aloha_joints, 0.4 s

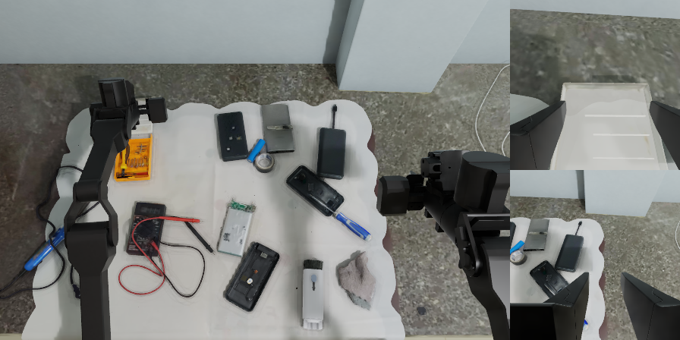R joints 1 69 73 -44 0 -1, 349 -278 296, 77 0 -64, 2 -100 2, 27. L joints 4 157 133 -17 0 -1, 692 334 29, 76 6 -65, 9 -100 0, 70. Camera 44 8 924, 45 0 -89, 0 -100 0
[0.077, 2.732, 2.326, -0.295, -0.007, -0.011, 0.81, 0.018, 1.199, 1.280, -0.769, 0.007, -0.021, 0.31]

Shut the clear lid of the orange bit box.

[0.079, 2.742, 2.333, -0.294, -0.004, -0.007, 0.82, 0.018, 1.199, 1.280, -0.769, 0.007, -0.021, 0.31]
